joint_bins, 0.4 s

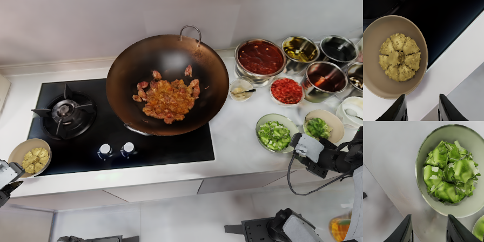R joints -43 65 53 -63 -29 -98, 215 -395 144, 49 22 -85, 78 -55 31, 31. L joints 57 83 63 -58 30 104, 226 503 133, 52 -12 -85, -68 -66 -32, 31. Camera 45 3 783, 45 -5 -89, -11 -99 0

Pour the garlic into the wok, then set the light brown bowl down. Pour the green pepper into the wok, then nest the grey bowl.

133 129 120 140 129 131 77 126 131 124 136 127 126 79
